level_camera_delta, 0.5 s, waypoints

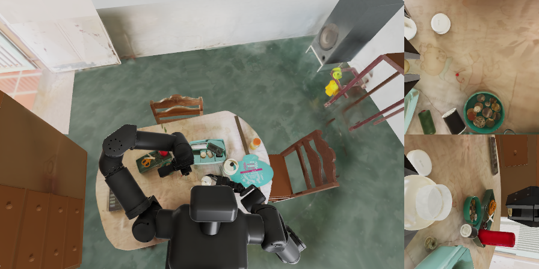R 42 1163 215, -91 34 24, 26 0 97, 55. L -74 1053 255, 0 100 0, -41 0 91, 18. Camera 1204, 2 91 41, 100 -2 0

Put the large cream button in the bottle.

R500500500499500499459 L563523485500548502482
